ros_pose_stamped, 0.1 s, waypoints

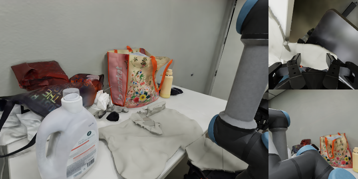R 133 -262 93, 17 55 -81, -77 -45 -46, 56. Camera 27 569 446, 74 -59 -32, -60 -80 8
pose: {position: {x: 0.1325, y: -0.2615, z: 0.0935}, orientation: {x: -0.849, y: 0.433, z: 0.053, w: 0.300}}
gripper: {position: 0.0559}

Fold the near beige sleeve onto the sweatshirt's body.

pose: {position: {x: 0.0766, y: -0.2697, z: 0.0835}, orientation: {x: -0.845, y: 0.398, z: -0.040, w: 0.356}}
